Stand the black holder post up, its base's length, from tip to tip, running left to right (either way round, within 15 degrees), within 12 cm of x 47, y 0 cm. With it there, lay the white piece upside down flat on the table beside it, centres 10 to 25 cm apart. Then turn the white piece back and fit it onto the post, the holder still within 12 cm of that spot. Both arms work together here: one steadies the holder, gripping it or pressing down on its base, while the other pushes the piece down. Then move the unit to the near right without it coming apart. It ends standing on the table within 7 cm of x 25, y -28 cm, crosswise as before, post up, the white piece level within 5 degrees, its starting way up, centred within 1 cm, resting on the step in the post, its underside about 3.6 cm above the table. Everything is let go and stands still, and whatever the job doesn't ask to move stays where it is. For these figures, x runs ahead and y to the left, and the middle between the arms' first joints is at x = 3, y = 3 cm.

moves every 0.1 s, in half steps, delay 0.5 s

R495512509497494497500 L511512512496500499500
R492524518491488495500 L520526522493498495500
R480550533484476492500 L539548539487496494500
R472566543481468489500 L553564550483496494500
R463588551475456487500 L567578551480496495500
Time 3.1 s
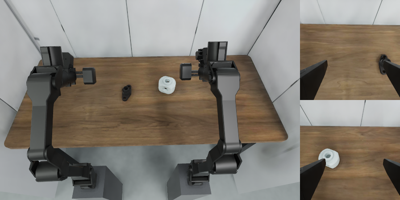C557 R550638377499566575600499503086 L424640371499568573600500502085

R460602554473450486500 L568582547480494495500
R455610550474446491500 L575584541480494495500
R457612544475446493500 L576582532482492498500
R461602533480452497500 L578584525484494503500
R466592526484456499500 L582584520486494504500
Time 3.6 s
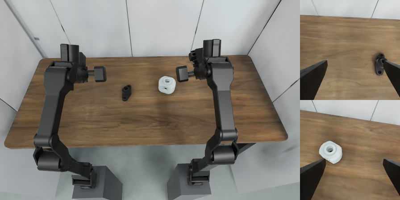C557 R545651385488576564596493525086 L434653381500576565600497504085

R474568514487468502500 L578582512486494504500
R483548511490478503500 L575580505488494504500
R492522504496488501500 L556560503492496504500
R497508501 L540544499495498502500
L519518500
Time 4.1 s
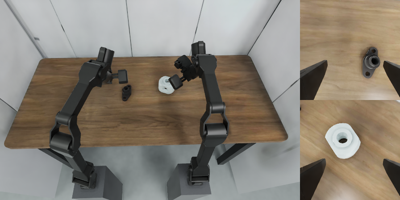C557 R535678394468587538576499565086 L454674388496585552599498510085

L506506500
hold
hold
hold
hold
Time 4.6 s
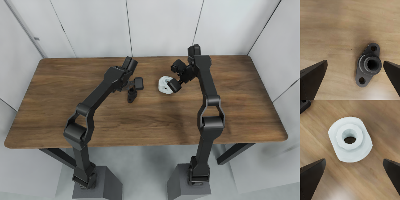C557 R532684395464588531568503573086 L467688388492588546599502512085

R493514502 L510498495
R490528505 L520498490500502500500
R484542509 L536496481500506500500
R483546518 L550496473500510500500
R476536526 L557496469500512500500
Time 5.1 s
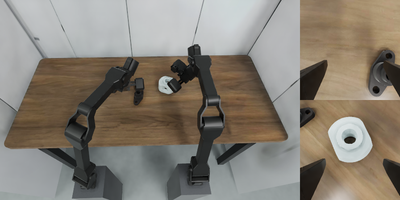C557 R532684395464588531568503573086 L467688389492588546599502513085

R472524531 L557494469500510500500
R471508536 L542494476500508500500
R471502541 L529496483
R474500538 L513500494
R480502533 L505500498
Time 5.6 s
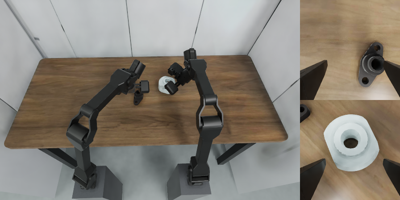C557 R528693398464588531568502573086 L476688383495588546600503507085

R489502519
R497502508
hold
hold
R500502494500496500500 L499508504500506500500
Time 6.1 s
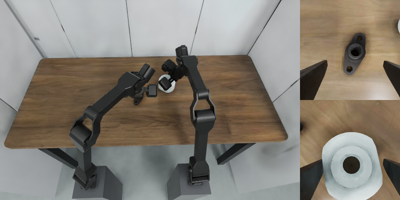C557 R521694407464588531568502573086 L483687380496588547600503503085

R500504487500490500500 L499516508500510500500
R501502484500486500500 L499528515500512500500
R501500484500486500500 L500536519500514500500
R499500489500492500460 L501542522500510500489
R499500496500496500460 L503542522500504500489
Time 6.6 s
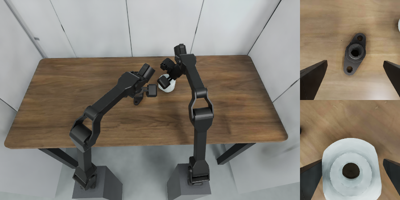C557 R521694407464588530568503573086 L482687380496588547600502503085

R500502500500500500460 L502534520501500498492
R500502500500500500460 L501526515
R500500500499500502460 L501514509500500500460
R500500500500500500460 L501504503500500500460
L502500501500500500460
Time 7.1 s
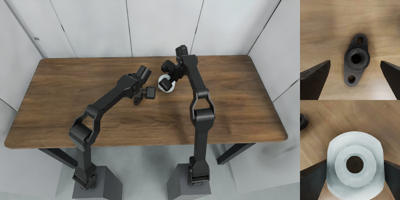C557 R521694405461588527561502579068 L482696385501588547600502494070

L501502498500500500461
L500500500500500500461
L500500500500500500461
hold
hold
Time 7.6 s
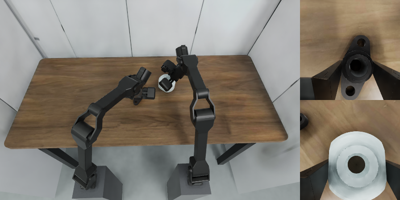C557 R521694405461588527561502579068 L482700387501588547600502494040

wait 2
R500478500 L500476500
R500454500 L500454500
R505440504502518507490 L510454497497518503490
R513442506502536513490 L519468494494536504490
R520456505500554523490 L533490490492558506490
R524462504503562528490 L537502490490566503490
R525466500503566533490 L541504487493572502490
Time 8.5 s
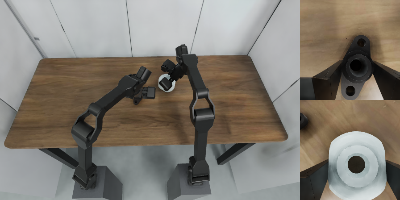C557 R521691405461588527561503579068 L482696387501588547600502494040

R527466497504566537490 L539500486496574501490
R527466490505564542490 L539498484501574498490
R525468488506562544490 L538496483504574495490
R527468484507560547490 L532494486506564494490
R528472480506558551490 L527492488509556493490
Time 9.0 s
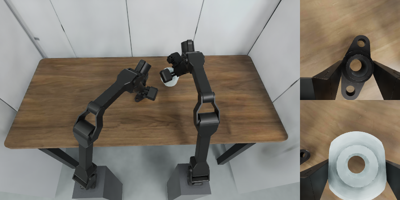C557 R526680406463581545588516544068 L490693385519592535587502450040

R527472476507554553490 L520512490506538494490
R527474471509552554490 L513532494503524497490
R524476468509548558490 L505542498501510498490
R525480464511546561490 L501542498
R524482460512540563490 L501524498
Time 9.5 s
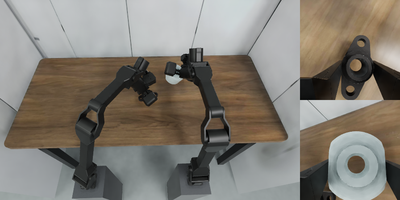C557 R533673403467566568587548495068 L498692381540589520545500411040

R523484457512538563490 L500506500
R522486455514534564490
R523488453513532566490
R518494460512524557490
R514494465511518548490
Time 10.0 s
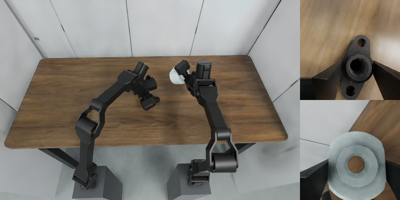C557 R539667395474545585545584469068 L500700380544588517534501406040

R509496474509512535490
R507496479507508528490
R504496489506504515490
R501498496
hold
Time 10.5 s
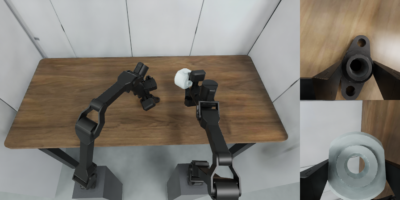C557 R544665384480525595492596473068 L500700380544588517534501406040

R500496500
hold
hold
R498496499
hold
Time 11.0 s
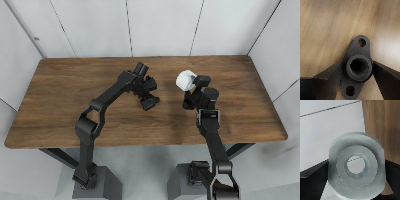C557 R545665382482519596478595477068 L500700380544588517534501406040

hold
hold
hold
L500502500500500500525
L500498500500500500525
L500500500500500500524
L500500500500500500505
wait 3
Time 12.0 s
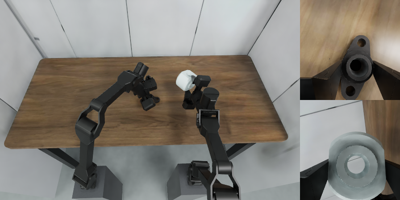C557 R545664382481519596478595477067 L500700380544588517534501406059

hold
L491480495500500500509
L480460491500500500509
L470436483499488496514
L465420477498476493509
L471428473496458486506
L478440471495446479500
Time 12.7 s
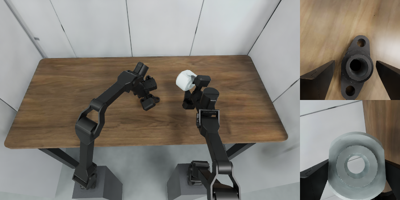C557 R545664382481519596478595477067 L499699380544588517535501406066

L481450468493438472500
L480450466492436468500
L478454465492436463500
L476456464490440461500
R475502498500492500490 L474460464490442456500
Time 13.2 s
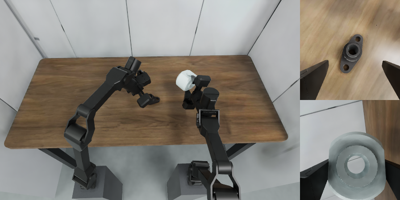C557 R545664382481519596478595477067 L492682375545585527558495418081

R451500496500486500490 L475464462488444454500
R412500486500474500490 L475468462489448452500
R383500477500464500490 L473470463488450449500
R369500463500460500490 L470476464487452445500
R369500457500458500490 L471478462487454445500
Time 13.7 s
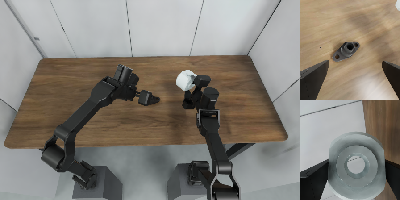C557 R544664382480519596478595477067 L487670366549573548586468460081

R372500447500458500490 L471482462488458443504
R377500439500460500490 L470484464487460440500
R383502430500460500490 L471488467487464439505
R389502424498460499490 L471490469487468439500
R420502438498470499490 L475496474489474447500
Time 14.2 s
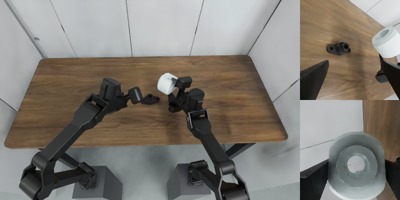C557 R515664374452519586486595472067 L480663356552555565572430502081

R442498453500478500490 L479496480489480458500
R474502476500490500490 L484498484494486468500
R492500493 L487500487494490475500
L494500494498496487500
hold
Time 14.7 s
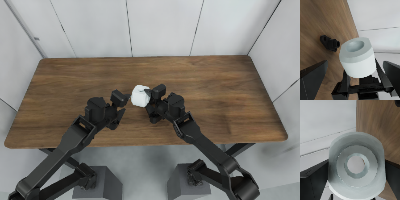C557 R487664357426519565497595468067 L474660348552536577525407527084

hold
hold
hold
L506514513499500496500
L512526521499500489500
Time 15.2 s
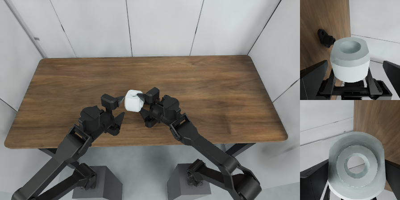C557 R484664354424519562498595468067 L471660346552530580506405531084

L522530535499500489500
L529524544500500494500
L529518544
L526510536
L514504520500500500460
L504500506501500498460
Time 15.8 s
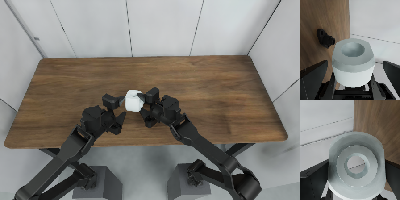C557 R484664354424519562498595468067 L473664350553527580501405532084

L500500500501500498460
L499500502500500500460
L500500500500500500460
L500498500500500500460
hold
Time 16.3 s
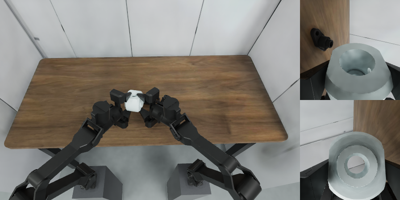C557 R484664354424519562498595468067 L478666357553527580500405531068

hold
hold
hold
hold
hold
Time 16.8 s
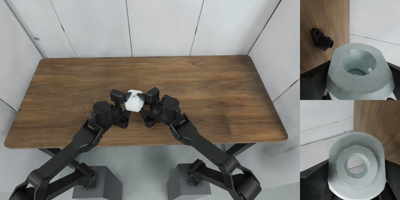C557 R484664354424519562498595468067 L478667357554527580500405531068

R500500500500500500519
R500500500500500500519
R500500500500500500518
hold
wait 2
R514498490
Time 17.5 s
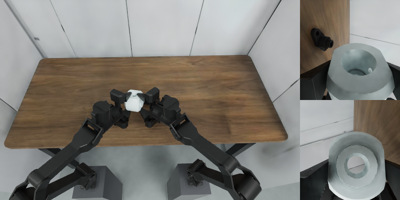C557 R484664354424519562498595468085 L478666357554527580500405531068

R526496479
R542494464
R552492453
R537496455501496503500 L499502504504502506490
R515500463504494506500 L495506507508502513490
R502502477503494503500 L491512514516504527490
R501500492 L490514518522506535490
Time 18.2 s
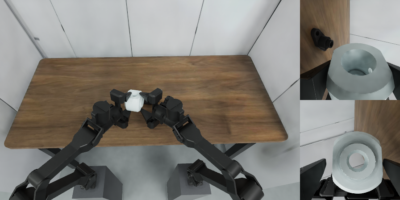C557 R489662351424518562497595469085 L478667357554527580500405531068

L483518524528506548490
L480522527534508556490
L478526528535510563490
L478524528535510565490
L476526528533510564490
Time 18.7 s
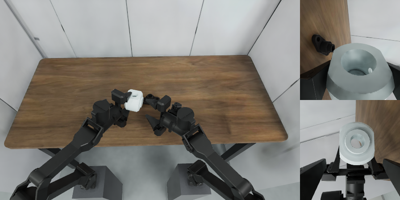C557 R494661343422515560496595470085 L477668360552527581516404522068

L474524527533512564490
L474526527531512564490
L473526524530512565490
L471526524528512565490
L471526524528512565490
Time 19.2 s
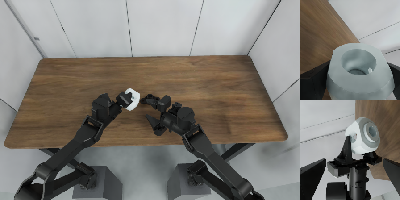C557 R494661343422515560496595470085 L471674366546529584564423492068

L474522521525510557490
L478518516521510550490
L486532510512506534490
L492546506506504519490
L497550501502502507490
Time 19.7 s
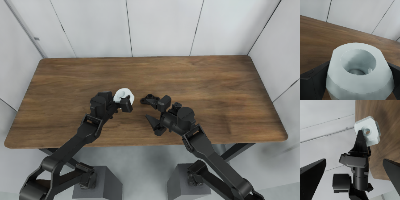C557 R494661343422515560496595470085 L464681372539531586591473468068

L497544501
L500524500
L500508500
hold
hold
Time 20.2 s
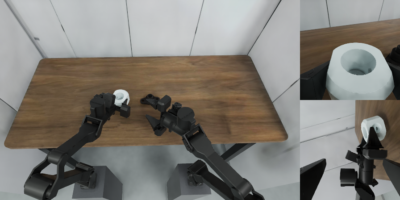C557 R494661343422515560496595470085 L460689375536533587592501461068

L498502499500500500519
L500502500500500500519
L500502500500500500518
hold
hold
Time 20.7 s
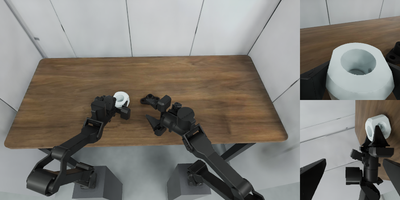C557 R494661343422515560496595470085 L461692375537532587592501461068

hold
hold
hold
L492494480
L485486463
